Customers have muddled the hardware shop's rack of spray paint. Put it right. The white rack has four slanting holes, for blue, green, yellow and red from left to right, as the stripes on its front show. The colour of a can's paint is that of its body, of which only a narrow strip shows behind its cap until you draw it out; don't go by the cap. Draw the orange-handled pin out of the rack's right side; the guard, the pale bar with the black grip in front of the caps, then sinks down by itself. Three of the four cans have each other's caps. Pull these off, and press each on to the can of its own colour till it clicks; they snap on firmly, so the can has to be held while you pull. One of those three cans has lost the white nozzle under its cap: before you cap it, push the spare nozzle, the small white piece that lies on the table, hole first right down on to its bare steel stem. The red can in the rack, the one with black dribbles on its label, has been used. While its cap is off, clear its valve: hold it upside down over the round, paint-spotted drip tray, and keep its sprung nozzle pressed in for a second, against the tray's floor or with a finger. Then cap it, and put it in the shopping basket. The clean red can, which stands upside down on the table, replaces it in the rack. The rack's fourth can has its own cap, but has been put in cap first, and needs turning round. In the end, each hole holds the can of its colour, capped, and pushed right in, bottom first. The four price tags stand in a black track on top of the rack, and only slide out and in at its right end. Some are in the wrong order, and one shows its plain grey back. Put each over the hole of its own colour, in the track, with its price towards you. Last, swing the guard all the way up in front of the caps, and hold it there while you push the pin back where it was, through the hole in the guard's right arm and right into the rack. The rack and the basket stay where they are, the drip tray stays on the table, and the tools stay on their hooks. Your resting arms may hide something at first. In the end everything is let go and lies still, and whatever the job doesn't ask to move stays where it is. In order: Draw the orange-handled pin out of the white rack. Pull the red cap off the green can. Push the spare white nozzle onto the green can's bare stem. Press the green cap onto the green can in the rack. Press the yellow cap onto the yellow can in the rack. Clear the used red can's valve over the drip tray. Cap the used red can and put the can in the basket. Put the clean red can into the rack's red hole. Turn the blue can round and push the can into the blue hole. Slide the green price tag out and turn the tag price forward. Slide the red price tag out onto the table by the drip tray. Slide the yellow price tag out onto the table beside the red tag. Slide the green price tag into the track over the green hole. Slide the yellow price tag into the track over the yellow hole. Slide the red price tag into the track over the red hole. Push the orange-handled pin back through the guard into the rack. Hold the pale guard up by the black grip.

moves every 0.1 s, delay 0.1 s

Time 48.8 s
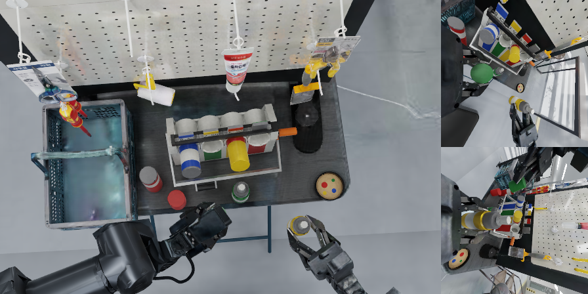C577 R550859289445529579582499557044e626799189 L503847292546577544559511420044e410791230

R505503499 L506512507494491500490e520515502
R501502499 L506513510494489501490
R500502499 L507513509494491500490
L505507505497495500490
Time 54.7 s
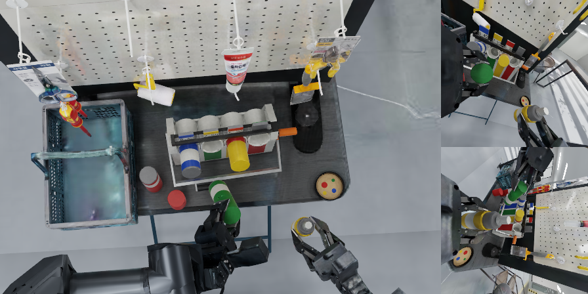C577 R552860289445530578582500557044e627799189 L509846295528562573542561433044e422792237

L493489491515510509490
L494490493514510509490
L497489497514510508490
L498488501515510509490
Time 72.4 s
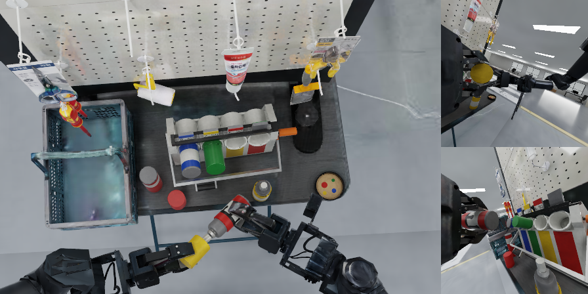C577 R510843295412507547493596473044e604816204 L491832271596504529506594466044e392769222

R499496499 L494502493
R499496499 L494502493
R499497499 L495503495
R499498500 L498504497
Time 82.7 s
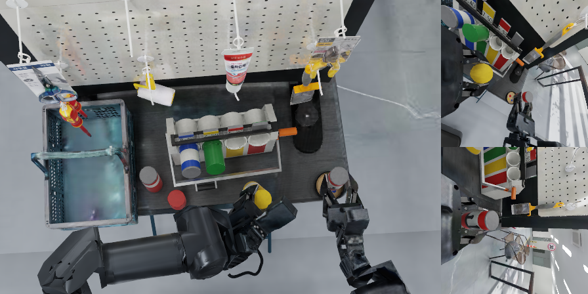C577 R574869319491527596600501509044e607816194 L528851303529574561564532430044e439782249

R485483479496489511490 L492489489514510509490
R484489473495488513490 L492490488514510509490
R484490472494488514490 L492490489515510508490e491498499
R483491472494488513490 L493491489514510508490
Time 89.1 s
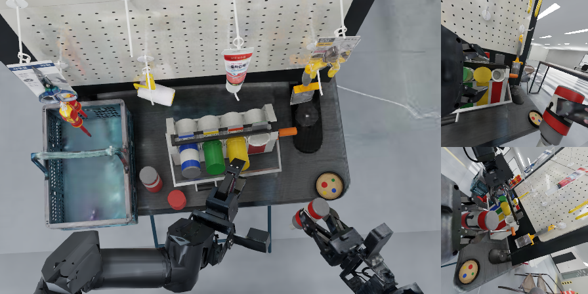C577 R556852296442524578577549542044e622804183 L517848320541533585507592461063e434779249

L490505483494492494495
L488509483492490491500
L485513487490487491500
L484514489490486490500
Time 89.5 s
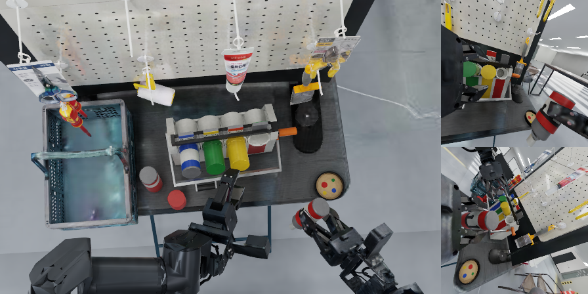C577 R556852296442524578577549542044e622804183 L513849314534537587521587455059e429784245

L485514489490487490500
L483516489490487490500
L483514490490487490500
L483515489490487490500
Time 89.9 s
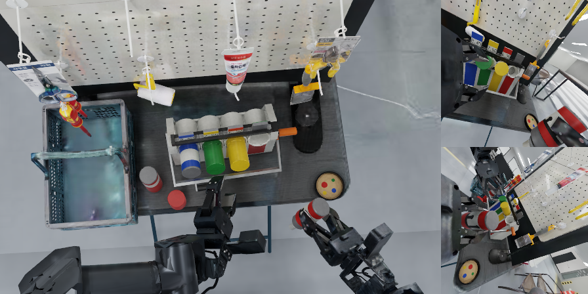C577 R556852296442524578577549542044e622804183 L508853311524543587539578451059e426789241

L484513489491487490500
L484515490490487490500
L484515491490487490500
L484515494491487490500
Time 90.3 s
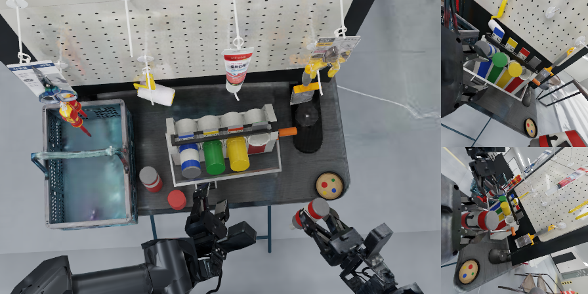C577 R556852296442524578577549542044e622804183 L500858307514552584561562451059e422795235

L484517496490487490500
L483518499490487490500
L483517501491486490500e498514487
L484518501491486491500e500514487
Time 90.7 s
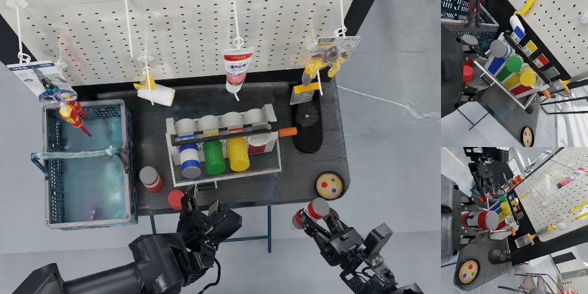C577 R556852296442524578577549542044e622804183 L494864306507561579578546457059e420799231

L485519500490486490500
L486518501490487490500
L485517501490487490500
L485517501491487490500
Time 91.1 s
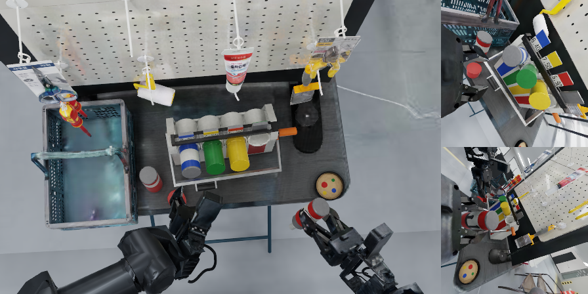C577 R556852296442524578577549542044e622804183 L488870307502569572589531468059e420803228

L485518501491487490500
L486517500491488491500
L489514500492490492500
L493511500494492494500
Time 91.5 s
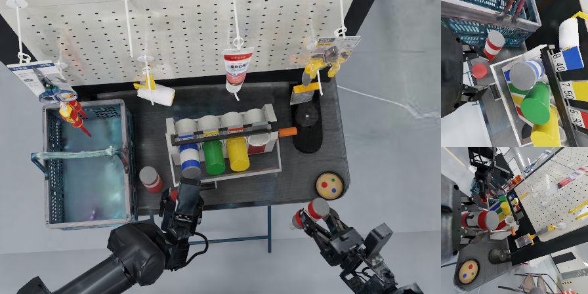C577 R556852296442524578577549542044e622804183 L481876308500578562598513484059e420805225

L497507499497495497500
L498506499497496497500
L498507498496496496500
L496507499496496496500
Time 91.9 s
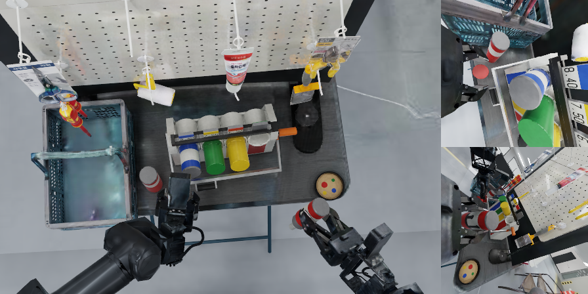C577 R556852296442524578577549542044e622804183 L479879309499581558599507491059e421806225

L497507499496496496500
L497507499497495496500
L498506499497496496500
L500505497498499498500
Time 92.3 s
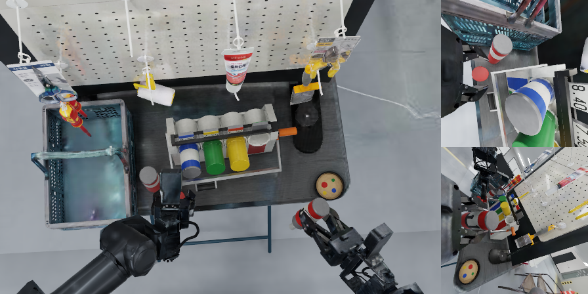C577 R556852296442524578577549542044e622804183 L477881309500584555600501498059e421806224

L501502498
L502502498
L502501498
L502501498
L502502498
L502502498
L502501498
L502501498
L502501498
L502501498
L502501498
L502501498
L502504498
L501507498
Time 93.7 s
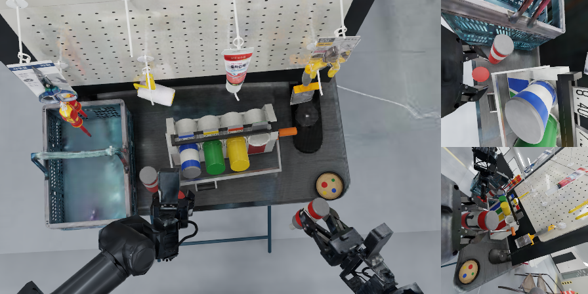C577 R556852296442524578577549542044e622804183 L477882309501584554600500498059e421806224

L501515498
L500521498
L501524496498500500500
L500524497
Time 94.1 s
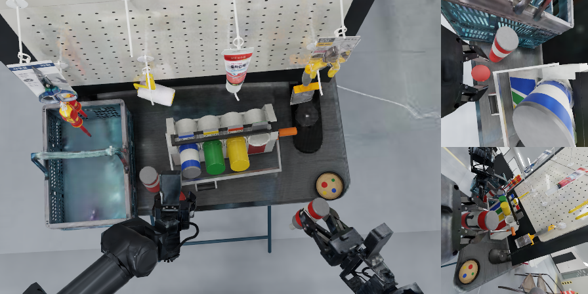C577 R556852296442524578577549542044e622804183 L477887309501584554600500498059e423808224

L500519499
L500516498
L500509499500499500460
L500504499500499500460
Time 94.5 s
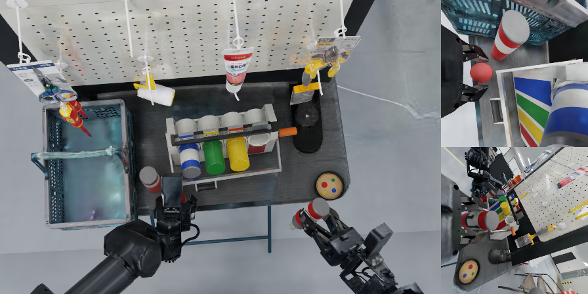C577 R556852296442524578577549542044e622804183 L477894308501585553600500498053e426809224

L499501499500500500460
L499501499500500501460
L499501499500500501460
L499501500500500500460
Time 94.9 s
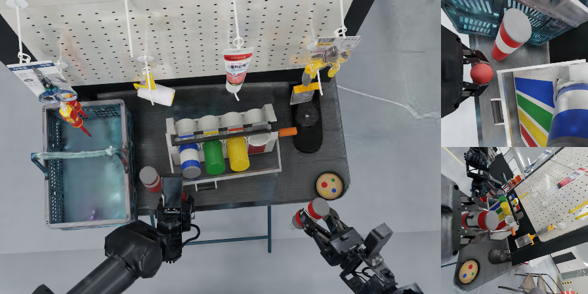C577 R556852296442524578577549542044e622804183 L477895308501585553600500498044e426809224

L500491497
L500481495
L499471494502502500490
L499466492504504501490
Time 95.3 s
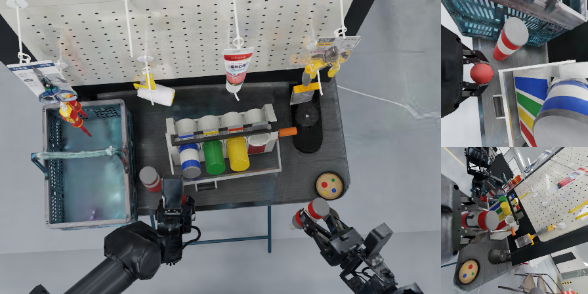C577 R556852296442524578577549542044e622804183 L478890306501585553600500498044e423809223

L499475494503503501490
L499484494506507501490
L498487494510511503490
L498489490511513504490e480497484
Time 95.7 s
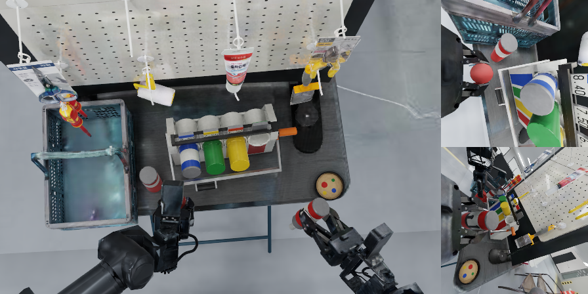C577 R556852296442524578577549542044e622804183 L478880304505580560599503489044e416806220

L500489489512514503490e480497484
L499489489512514503490
L497490489511514503490
L498489490511514503490
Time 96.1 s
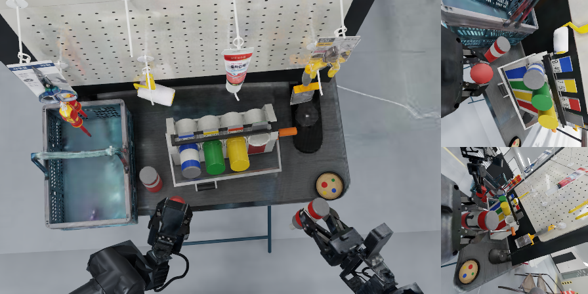C577 R556852296442524578577549542044e622804183 L478874301515568572595511470044e408804215

L498489490512513504490
L499489490512513504490
L499490489511514503490
L498490490511514503490
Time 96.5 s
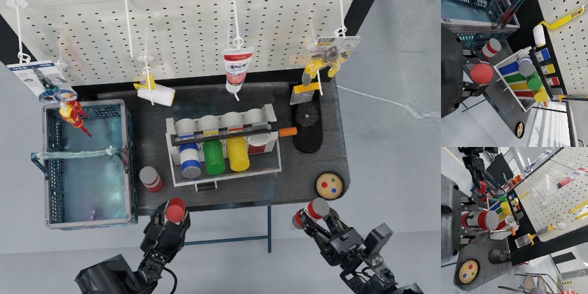C577 R556852296442524578577549542044e622804183 L478868298527555579586522455044e401800210

L497490490512513504490
R490498502495499506490 L498490489512513504490
R480496504490498511490 L498491489511514503490
R475492507490497513490 L498490490511514503490
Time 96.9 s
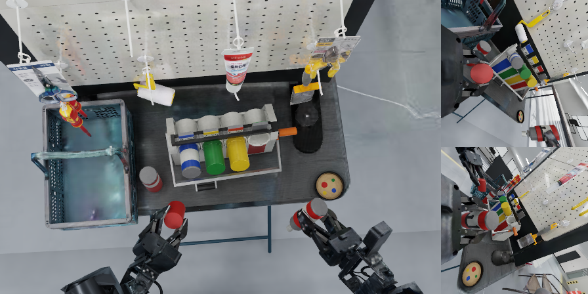C577 R554853296440526576574556539044e622805184 L479863294541542581574536443044e396797207

R473490507490497514490 L496490491512513504490
R474491507489498513490 L497489492512513504490
R475492507489498513490 L497490492512513504490
R475491508490497514490 L496489493512513504490
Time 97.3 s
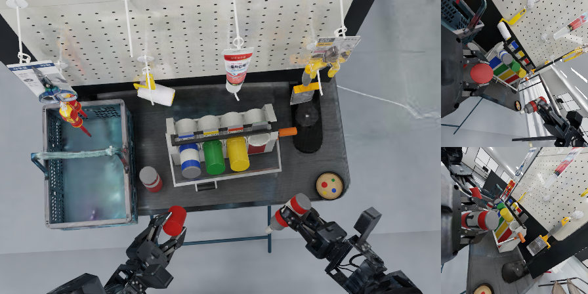C577 R544851298433526569560575530044e619808189 L479858290556530577560550437044e393793204

R475492508489497513490 L496490493512513504490
R474492508489498513490 L496489493512513503490e496497495
R474491508490498513490 L497489493512513503490
R474492507489497514490 L495489494512513504490
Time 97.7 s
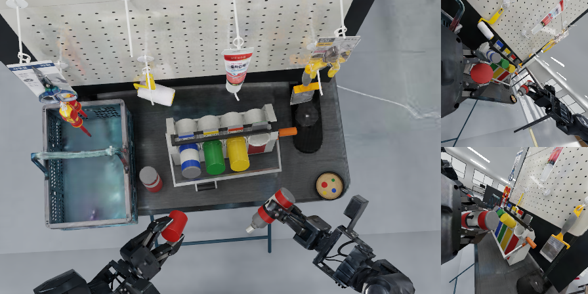C577 R534849300425524562543589518044e614811195 L480852287570520568544564437044e391791203

R474492507489497514490 L496488494512513504490
R475492507489498513490 L495486497513513504490
R474493505489498513490 L495487497513513503490
R475492501489497513490 L495486498513513503490
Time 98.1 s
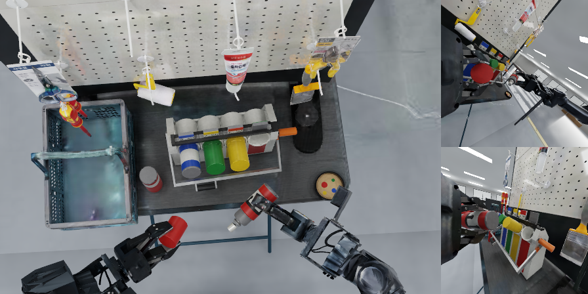C577 R524846302419519556524597502044e608814200 L479848283582512555528577442044e390790204

R476492497489497514490 L496485498513513503490
R480493493490498513490e485509501 L497485499512512503490
R483495490491498510490 L497488501510510503490
R487496490492498509490 L498489501508508502490
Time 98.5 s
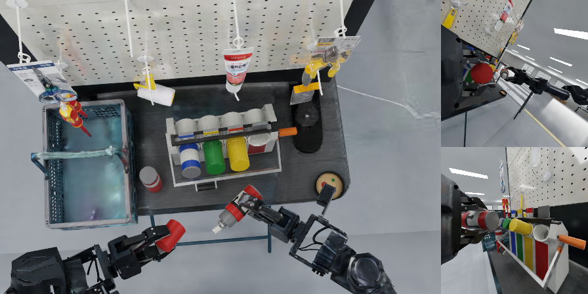C577 R516844300415512550507599487044e602817203 L478843280591508540514587452044e391788207

R493498494496499505490 L498493502505504501490
R494499495497499503490 L499494501504503501490
R494498494496499504490 L499495499504504501490
R493497493496499505490 L499494501504504500490
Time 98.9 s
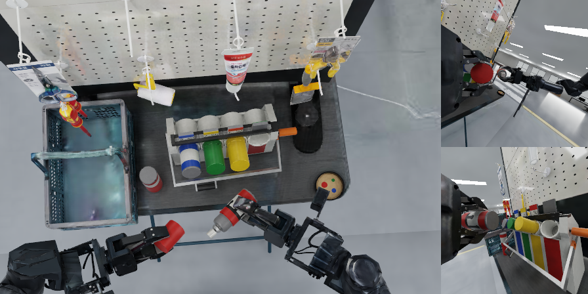C577 R513843298413509549500598481044e600818202 L477840280594507534508590457044e392788209

R493498493496499504490 L499494501504504501490
R493498493496499504490 L499494500505504501490
R492497493496499505490 L499494500505504501490
R493498494497499504490 L499496501503503500490
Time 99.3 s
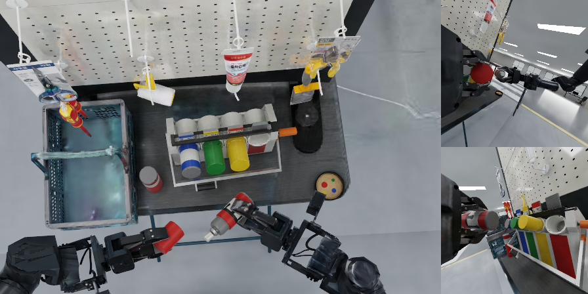C577 R511842296412507548494597475044e599819201 L477839279596507528505592462044e392787211

R496499496 L499497502
R498500498 L500499502
R498500499
R498500499
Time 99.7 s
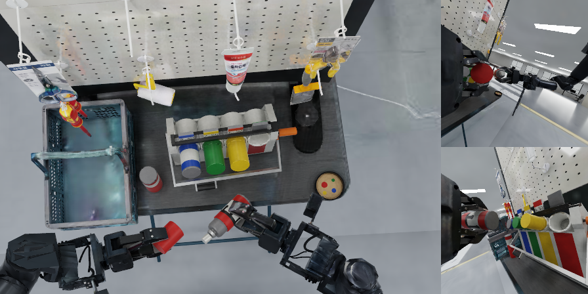C577 R510842295412506547492596473044e599820200 L477838279596506527504593464044e393787211

R498499499
R498499499
R498499499
R499499499
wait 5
L503498497
L507497494
L516495487499500501490
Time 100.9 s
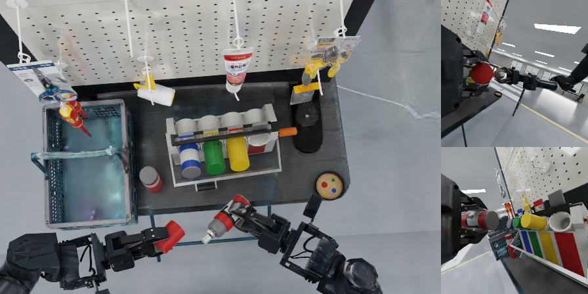C577 R510842295412506547492596473044e599820200 L478837279596506527504593464044e392787211

L523494482
L527492479
L527494481
L523498492
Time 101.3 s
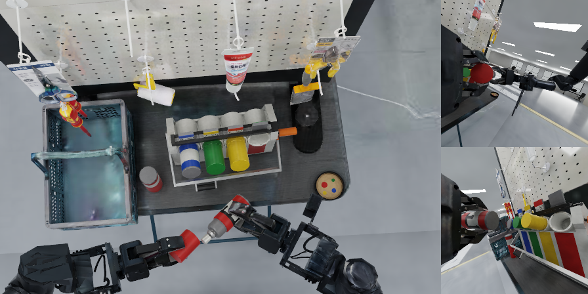C577 R510842295412506547492596473044e599820200 L487834273596507527503593464044e391786208

L519502503
L514504508
L511504509
L508504508
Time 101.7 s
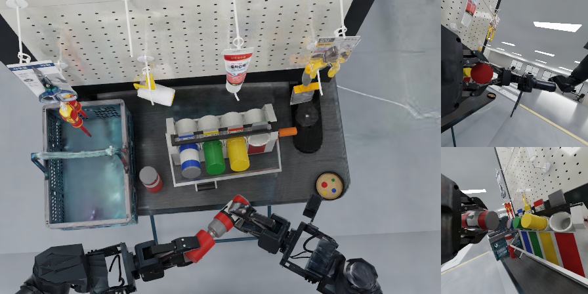C577 R510842295412506547492596473044e599820200 L494835274596507527504593464044e393789210

L507504506
L507504506
L507504507
L509504509
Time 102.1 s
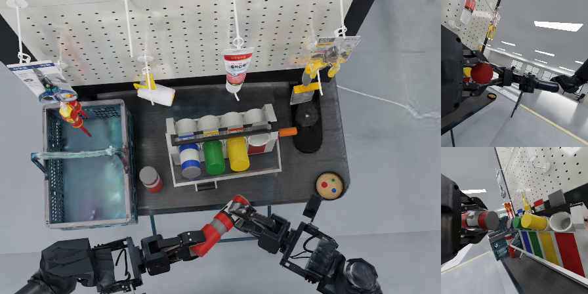C577 R510842295412506547492596473044e599820200 L497836277596507527503593464044e395791213

L510504511
L510503511
L509502509
L508501508
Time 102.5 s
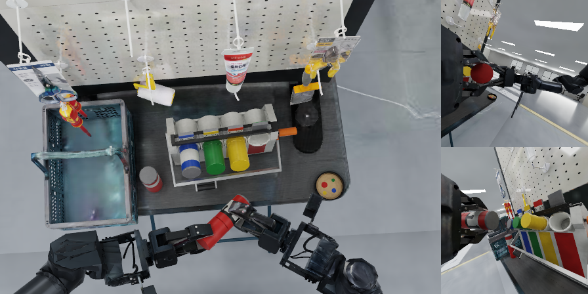C577 R510842295412506548492596473044e599820200 L501837281596507526503593464044e399793216

R497500497 L505500505
R495499495 L503500502
R493499494 L500499499
R493499494 L498499498
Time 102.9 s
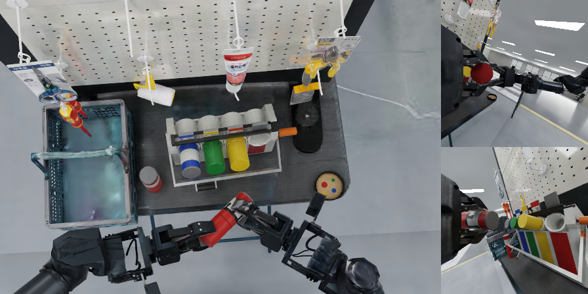C577 R512842296413506549492596473044e599819200 L502838282596507526503593464044e400793217

R494499494 L497499497
R495499495 L496500496e496502493
R496500496 L495500495
R497500498 L495500496
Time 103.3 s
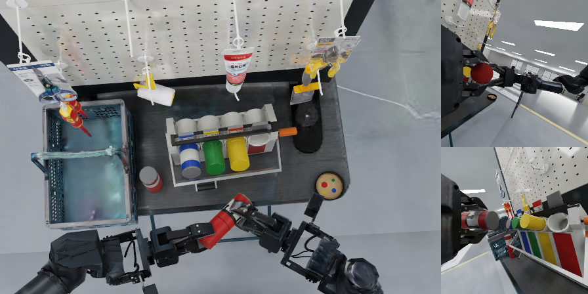C577 R510842295412506547492596473044e599820200 L501837281596507526503593464044e399793216

L497500498
hold
hold
hold
R500500501500500499521
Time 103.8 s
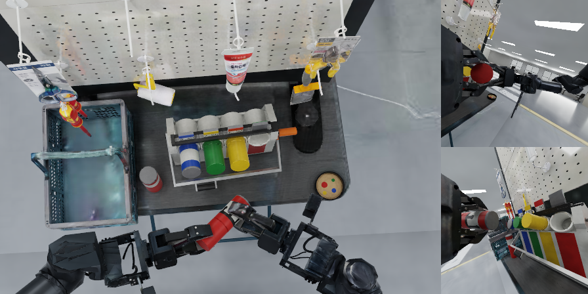C577 R510842294412506547492596473044e599820200 L501837280596507526503593464044e399793215

R500500501500500499521
R501500501501500500518
R501501500500500500505
R501503500
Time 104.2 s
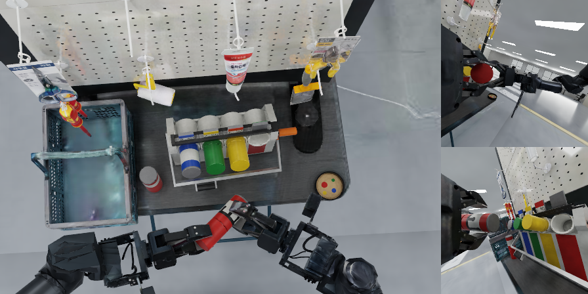C577 R509841294412505547492596474063e599820201 L500837280596507527503593464044e398793215

R501503500
R501502500
R507502497 L490497501494494499490
R513502494 L480494502489488497490
R517502493 L474496501488486497490
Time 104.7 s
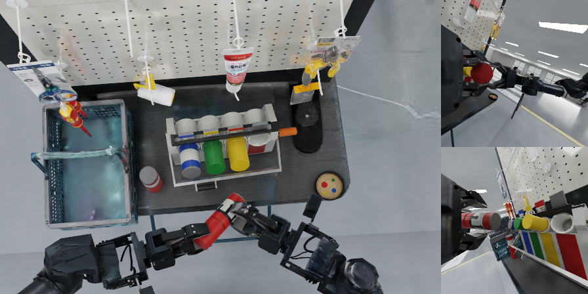C577 R511841294412505546492596473063e600819200 L498836281594507532507591459044e396792212

R517502492 L475496499488486497490
R515502492501500499500 L475495499488486497490
R515502492502500498500 L475495499488486496490
R512502493508499496500 L475494500488486496490
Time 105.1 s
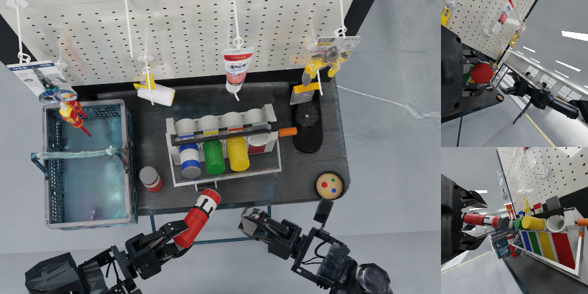C577 R516840291412505546492596474063e604818197 L487834282586510550522581446044e389787203

R509501493513498494500 L475494499488487497490
R507501494515498493500 L475494500489487497490
R506500495516497493500 L475494500489486497490
R505500495517497493500 L476494500489486496490
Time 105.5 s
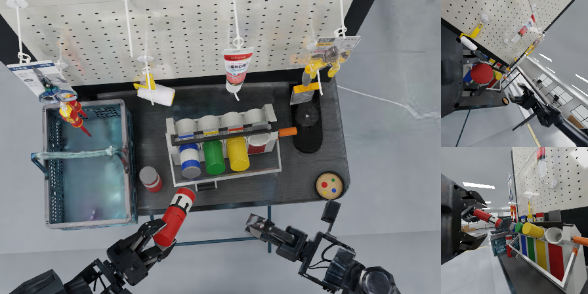C577 R519840288411503545499600491063e607816196 L477832283576515563536571440044e384781197

R505499495518497492500 L476493500489487496490
R505499495517498492500 L475494500488487497490
R506500495517498493500 L475493501489486497490
R505500494517497493500 L476493502489487497490
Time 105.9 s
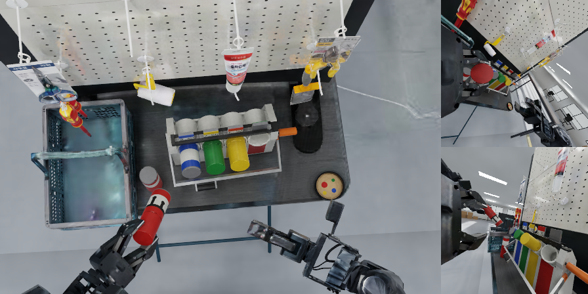C577 R520839286409501541510597520063e610814195 L465829284561524576555556438044e380772191

R505500494517497492500 L477495504489487497490
R504500493518497492500 L477496509489486497490
R504501493517497493500 L478497511489486496490
R504501493517497493500 L479497514490487497490
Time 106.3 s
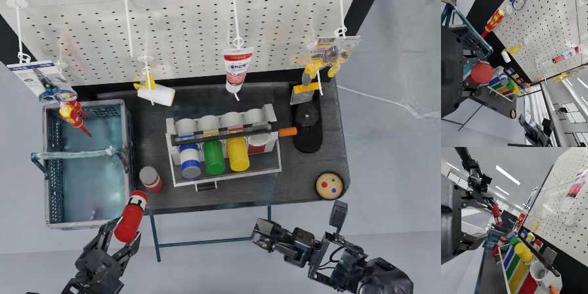C577 R522838284407500537518587546063e612812194 L455829286546536581571541442044e378766188

R504501493517497492500 L479499515490487497490
R504501493517497493500 L479499516490486497490
R504501493517497493500 L479499517490486497490
R504501493517497492500 L480498518490487496490
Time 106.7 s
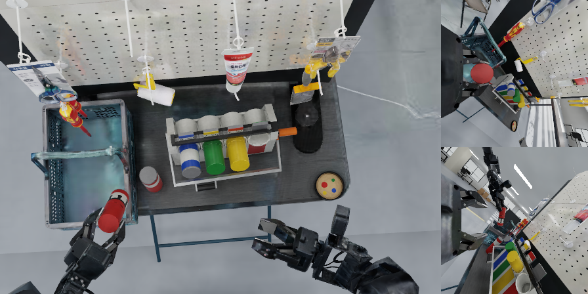C577 R523837282406500533524570568063e614811193 L446831290531549582583528452044e378765189

R504500493517497492500 L479498518490487497490
R504501493517497493500e500500493 L479498518490486497490
R504501493517497493500e500501493 L479498519491486497490
R503500494517497494500 L480500519491486497490
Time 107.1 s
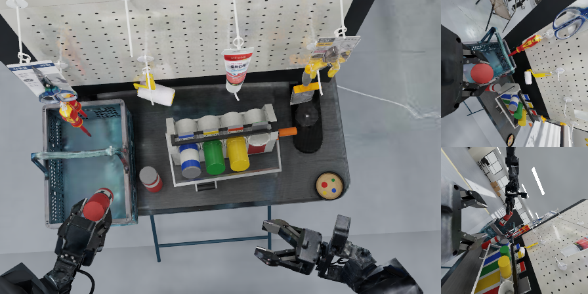C577 R525837280404502529526547584063e615810191 L437832296517562577593516467044e379766193

R502499494517497494500 L482502519490486496490
R500501494518498494500 L486506520489486496490
R498502494518497495500 L489509521490486497490e512522523
R495502494517497496500 L493513520490487496490e515524525
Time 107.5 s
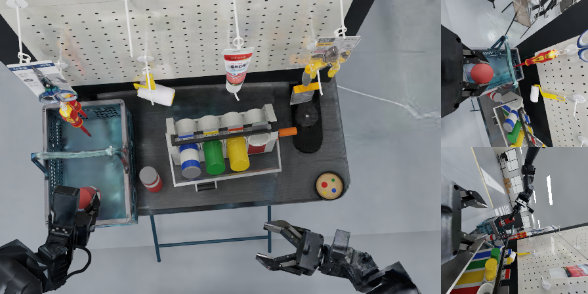C577 R525835277403502525525520595063e615811190 L430835302505573568599507485044e382770201

R493501495517498497500 L495518518489486495490
R492499495518498497500 L495523516490488497490
R492500495518497497500 L497523516492490497490
R493500496518497498500 L498530509494493498490
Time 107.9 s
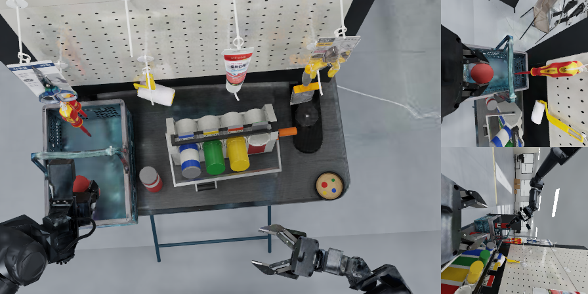C577 R522835275402501522522492597063e612813189 L428843309497583556600501503044e388779210

R493500496517498498500 L499535505497496499490
R495500498510499498500 L500527501
R496500498510499498500 L501529498
R495500497513498498500 L500532501
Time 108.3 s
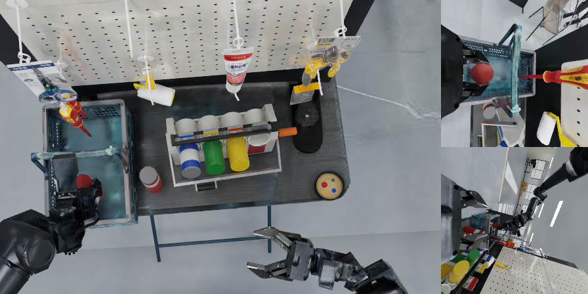C577 R520834273402499519518471594063e609816190 L427854311496585553600500508044e392784214

R495501498511498499500 L501534497
R495500498511499499500 L501529497
R496500498511499498500 L500523499
R497500499509499498500 L500520499
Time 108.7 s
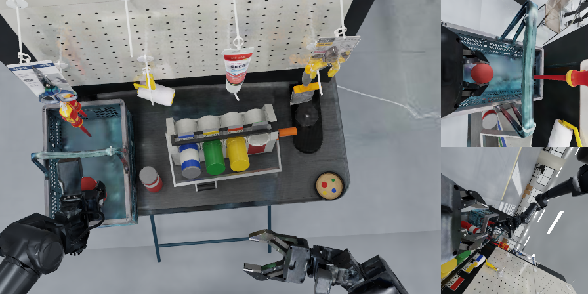C577 R517834272401498516515455588063e606817192 L427865311496585553600500508044e394788214

R498500500507499499500 L501517499
R499500500504500499500 L501511499
R498501500507499498500 L501509499
R496500498511498498500 L500508500
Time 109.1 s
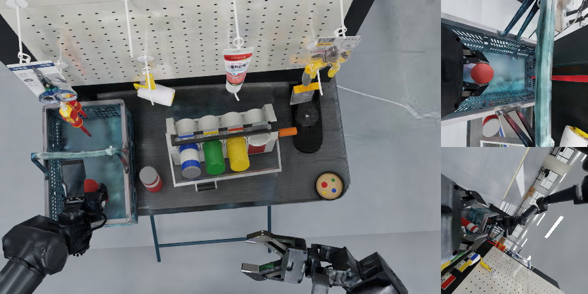C577 R516833271401498514513446583063e605818193 L427871311496585553600500508044e396790215

R496499499511499499500 L500510499
R498499500508500499500 L500507499
R497500499509499499500 L501504499499500500521
R496500498513498498500 L501503499499500500521
